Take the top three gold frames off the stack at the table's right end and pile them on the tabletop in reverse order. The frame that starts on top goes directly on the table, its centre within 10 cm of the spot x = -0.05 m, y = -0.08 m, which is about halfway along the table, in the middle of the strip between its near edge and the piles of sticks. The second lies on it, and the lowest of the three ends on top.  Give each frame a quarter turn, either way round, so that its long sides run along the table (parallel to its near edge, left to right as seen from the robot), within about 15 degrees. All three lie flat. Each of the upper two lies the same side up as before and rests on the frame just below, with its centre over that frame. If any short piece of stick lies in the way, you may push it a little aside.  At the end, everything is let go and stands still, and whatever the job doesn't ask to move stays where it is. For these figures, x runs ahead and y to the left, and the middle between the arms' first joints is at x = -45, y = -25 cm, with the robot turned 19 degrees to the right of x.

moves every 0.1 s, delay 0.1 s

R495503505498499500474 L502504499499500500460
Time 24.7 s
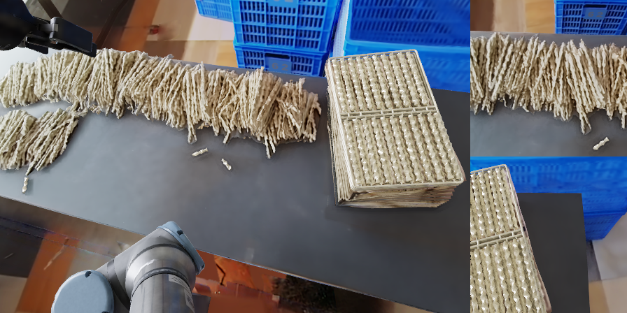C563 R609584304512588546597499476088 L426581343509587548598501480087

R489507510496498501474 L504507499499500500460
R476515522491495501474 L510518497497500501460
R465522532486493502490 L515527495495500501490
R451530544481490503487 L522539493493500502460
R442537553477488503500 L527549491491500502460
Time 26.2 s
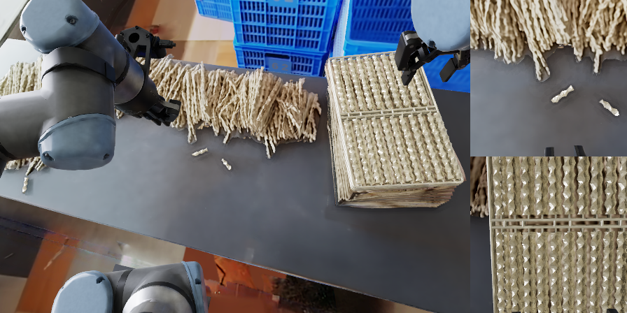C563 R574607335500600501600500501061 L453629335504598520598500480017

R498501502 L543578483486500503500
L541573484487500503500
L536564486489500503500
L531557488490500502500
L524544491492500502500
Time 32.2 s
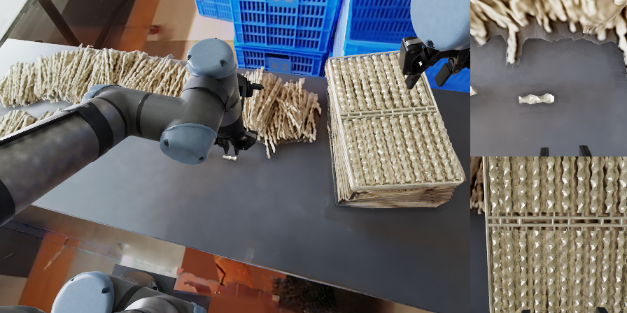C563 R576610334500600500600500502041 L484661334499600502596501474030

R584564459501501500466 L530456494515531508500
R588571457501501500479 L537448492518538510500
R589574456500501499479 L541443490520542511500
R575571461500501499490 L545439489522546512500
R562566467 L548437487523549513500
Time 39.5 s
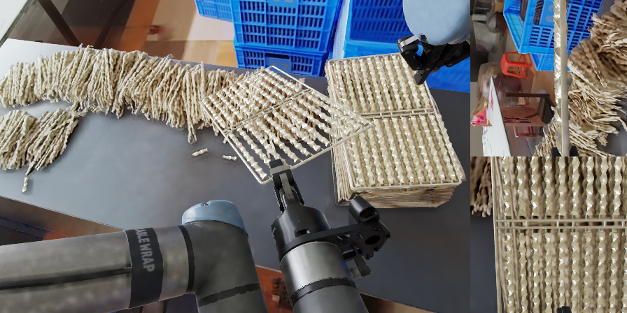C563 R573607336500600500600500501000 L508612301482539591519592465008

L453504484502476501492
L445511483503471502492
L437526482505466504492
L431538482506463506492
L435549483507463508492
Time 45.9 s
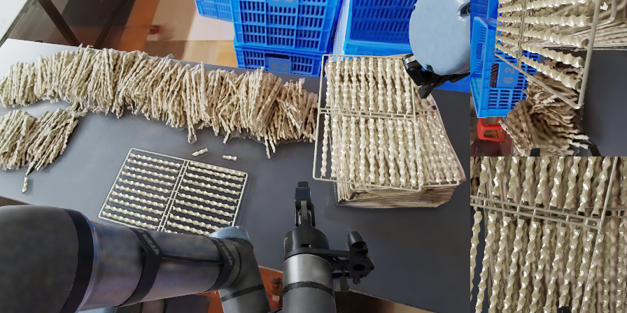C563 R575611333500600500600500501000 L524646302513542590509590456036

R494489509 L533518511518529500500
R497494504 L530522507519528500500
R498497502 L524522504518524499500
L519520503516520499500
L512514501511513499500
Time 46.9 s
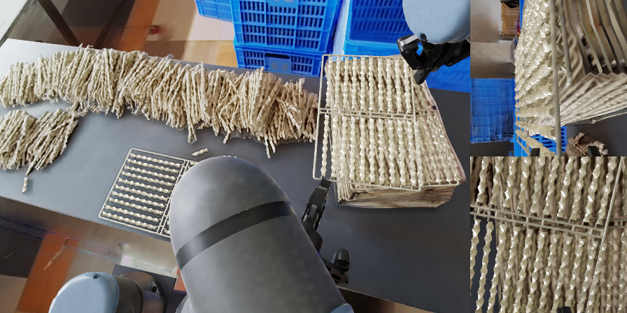C563 R572607336500600500600500501000 L536654306546521586496598479036

hold
hold
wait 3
L503500505
L505500510
L510500520
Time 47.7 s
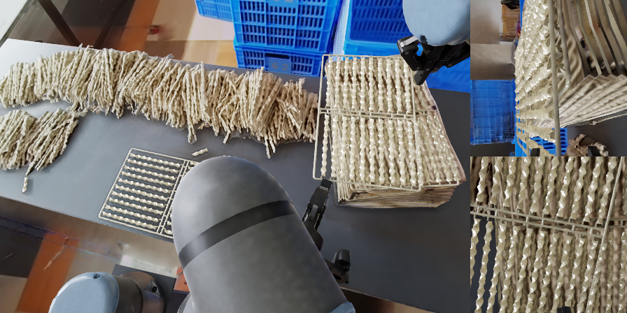C563 R573607336500600500600500501000 L537654306547521586495598479036

L515500528
L516499529500499499500
L515499528
L511499521500499499463
L507499514500499500463
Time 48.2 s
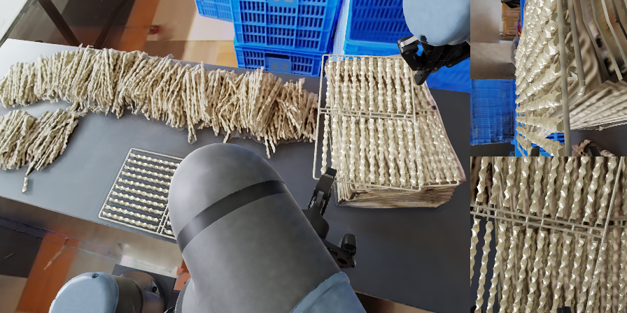C563 R573607336500600500600500501000 L541654313546521586496598479036

L504499508500500500463
L502499504
L501489501500500500471
L500478500500499500484
L500458500500499500484
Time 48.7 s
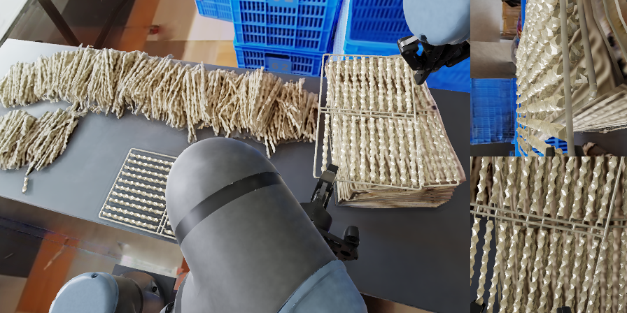C563 R573607336500600500600500501000 L542654316546521586496598479016

L499441500500498500484
L499429499499497500490
L499423499498497500486
L493424496497493500488
L488427493495490501490
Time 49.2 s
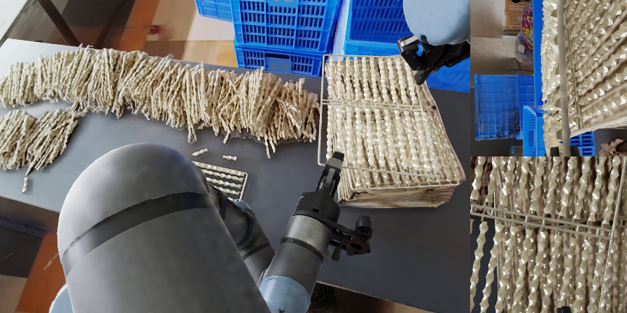C563 R573607336500600500600500501000 L542637317544521587496598478010

L475431488493483500490
L465434483490477500491
L455445479490472500491
L447454476490468500491
L441468472492466499491
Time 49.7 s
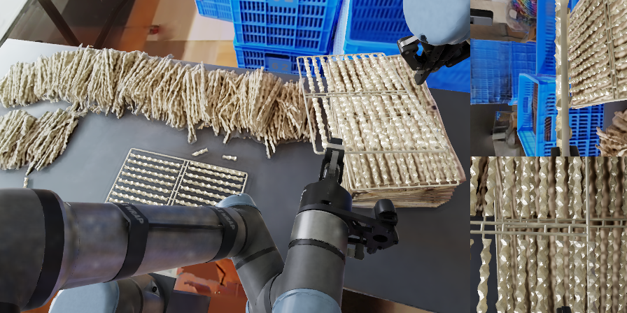C563 R573607336500600500600500501000 L537619314530528591500596470009

L436478470493465499491
L434486468495465498491
L445491473497472498491
L445494473498473498491
L452495477499477499491
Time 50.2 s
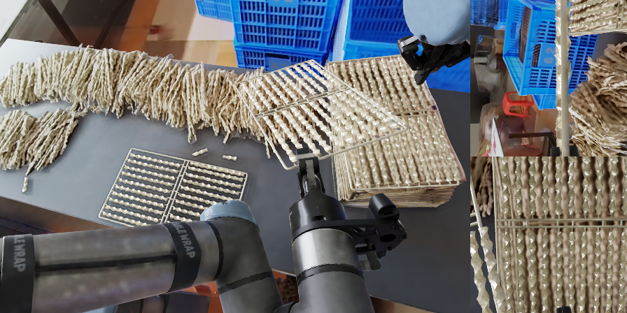C563 R573607336500600500600500501000 L519612305496538593513592463009

L449496477500476499491
L457496481500480499491
L449497479500476499491
L442502479502471501491
L434509478503466502491
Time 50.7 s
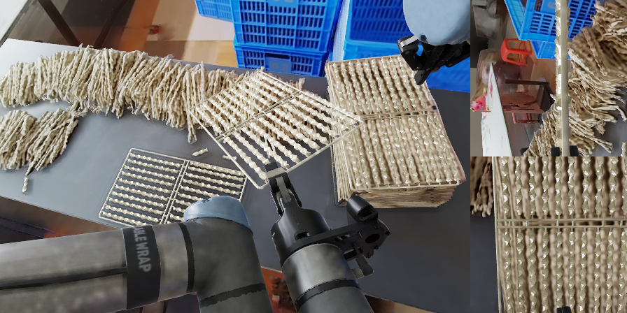C563 R573607336500600500600500501000 L505612299475539588522591466009

L429521478505462505491
L425532478506459507491
L430543481507461509491
L438549483508464509491
L452559486507469509491
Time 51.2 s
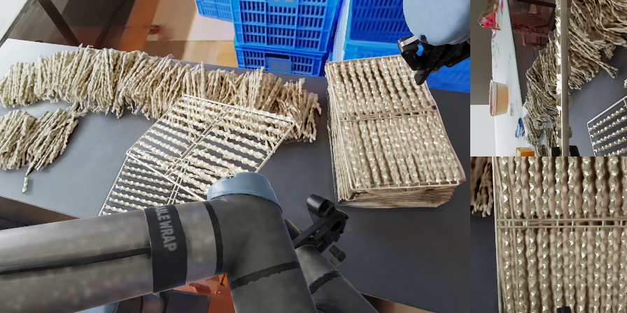C563 R573607336500600500600500501000 L485620293442534574529593479009

L463568488506474508491
L473578490504478508491
L479586491503481507491
L484579493502485506491
L488570495502489505491
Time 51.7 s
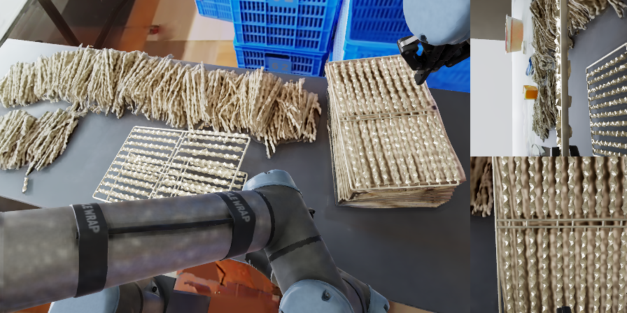C563 R573607336500600500600500501000 L474641289421525557525597491009

L492549496501493503491
L495531498501496502491
L497518499
L498509499
L499505499
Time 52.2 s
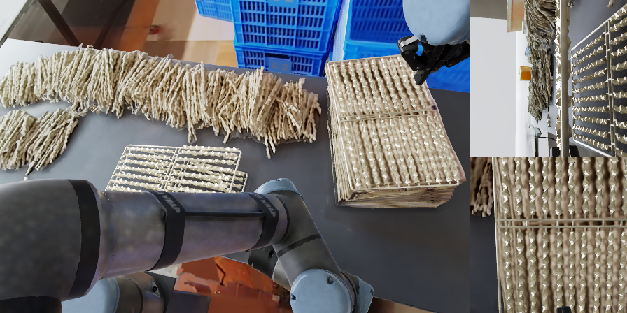C563 R573607336500600500600500501000 L472654288417522551522597494009

L499502500
hold
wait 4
R509507496 L501507500500500501491
R517514492 L501515500501500502491
R537530483 L502527499501500503491
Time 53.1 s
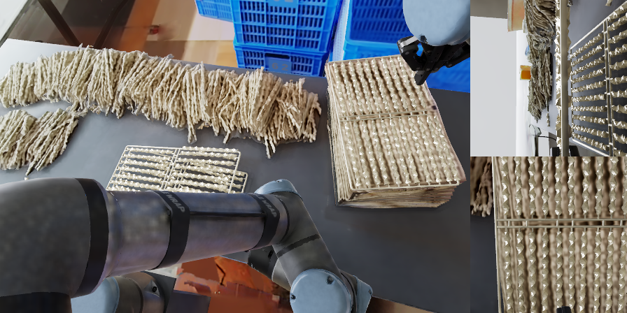C563 R573608336500600500600500501000 L472656288416521550522597495009

R554543475 L502535499501500503491
R571559466 L502536499500500500514
R583571460 L502534499499500496508
R587578457 L501530499497500490520
R588582457 L500527499496500485520
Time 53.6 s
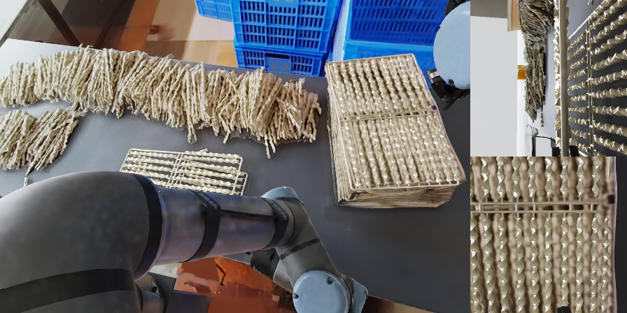C563 R590621329500600500600500501000 L472665288416520550521598495009

R575578462500501500500 L500525499494500480526
R562572468 L500523499494500476516
R541563477 L501521500493500473514
R524555485 L501520500493500471507
R511544491 L501517500493500474500
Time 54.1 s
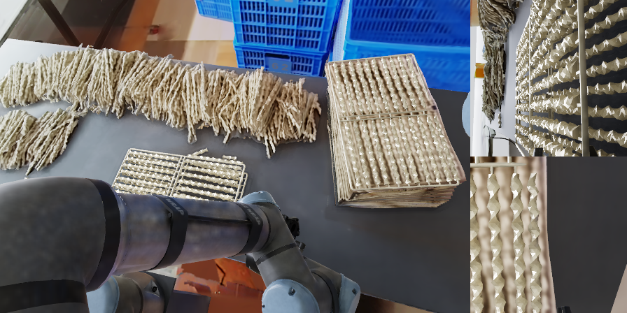C563 R610642319500600500600500501000 L472672288421537549538592491032

R503536495 L501514500494500477500
R494525496 L511509497496500484500
R487516495 L521505495498500490500
R474510492 L534502491499500495500
R464506490 L544500489
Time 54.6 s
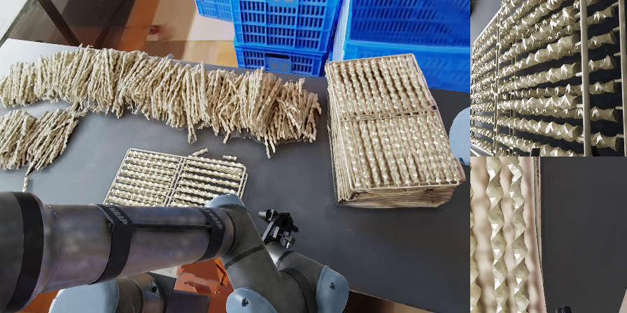C563 R611654317500600500600500501000 L474677288432557546558580486036

R454503487 L543491488500502499500
R447502485 L540482488500504500500
R445501485 L533464489500508502500
R445501484 L528450491501511503500
R454500486 L526440493501515504500
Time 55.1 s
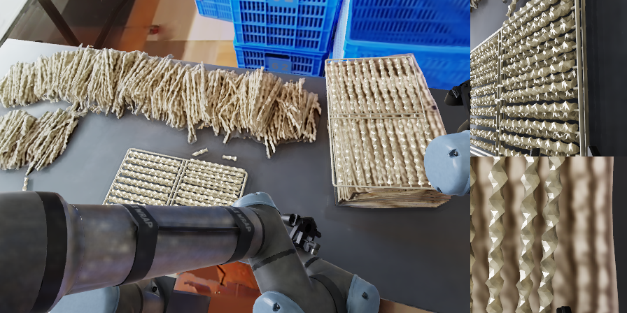C563 R598655313500600500600500501000 L485673285434558548558580484036

R462500489 L526435496502519504500
R476494493 L529439500502524504500
R488488496 L531444504502528504500
R497477499 L536451509502534503500
R503467501 L539456514502539503500
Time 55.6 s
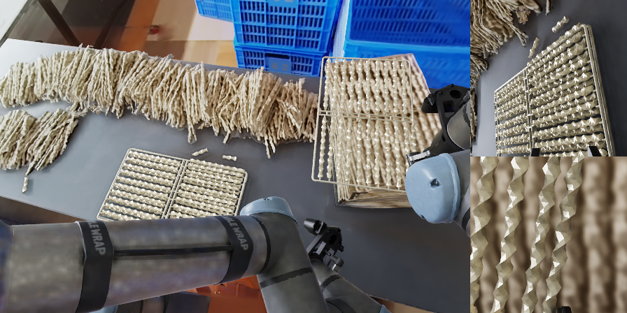C563 R588654310501600500600499501000 L493655284443554562551582474036

R499452510 L543464518503542503500
R493440518 L545471521504544504500
R482423535 L549480526505545504500
R471410550 L548488527506542504500
R474427543 L539492524506534503500
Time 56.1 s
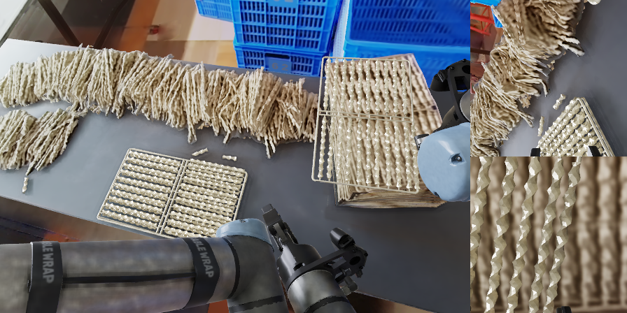C563 R586640314501600500600499501000 L507646290473552581533584458036

R470424550500499500540 L539499526507532503500
R477446536500499500540 L532500524506527503500
R473439544500499500540 L536504527507528503500
R479454533500499500540 L530504523506524502500
R480456533500499500540 L533507523508526502500
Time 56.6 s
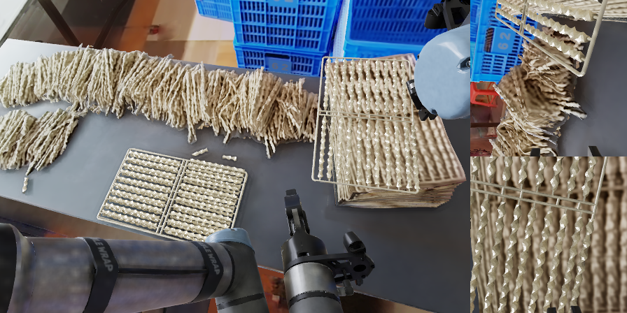C563 R579621326501600500600499501013 L517645297496547588518587454036

R481460531500499500534 L536509524510528502500
R486470523500500500521 L537513520513530502500
R490479516500500500521 L537517516515531501500
R494488509500500500510 L533521511518530500500
R497494505 L530524507519528499500
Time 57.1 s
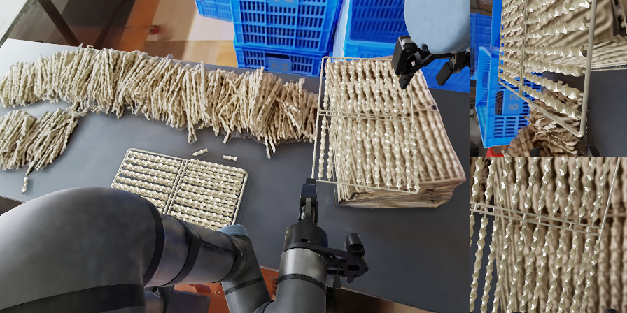C563 R573608335501600500600499502061 L529649305524538589503592460036

R498497502 L524522504518523499500
R499498501 L519519502516519499500
L513513501511513499500
L508508500507508499500
L505505500504505500500
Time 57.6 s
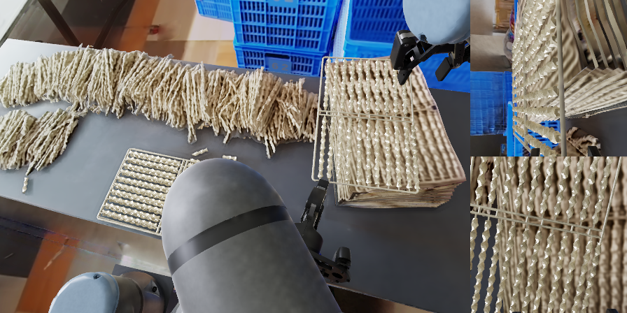C563 R573607336501600500600499502061 L536655306544523587496597476036

L503502500502502500500
L502501500
hold
hold
hold
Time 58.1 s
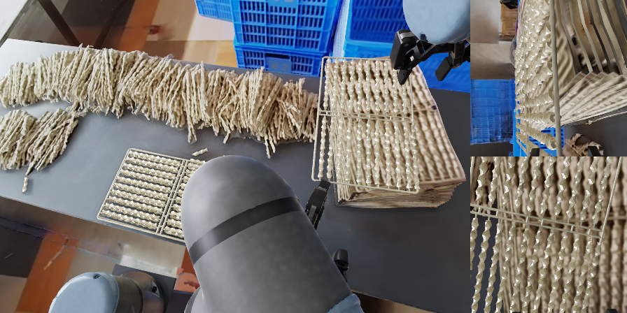C563 R573607336501600500600499502061 L536656306547521586496598479036

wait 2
L502500505
L505500510
L510500519
L514500527
L515500529
L514499528
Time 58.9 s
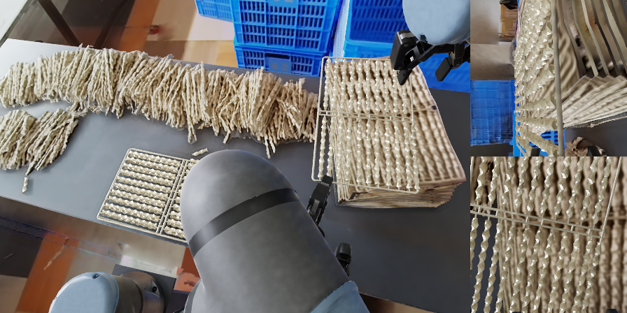C563 R573607336501600500600499502061 L539657310547521586495598479036

L510499521501499499463
L506499514501499499463
L503498508501499500463
L501499504
L500489502500500500471
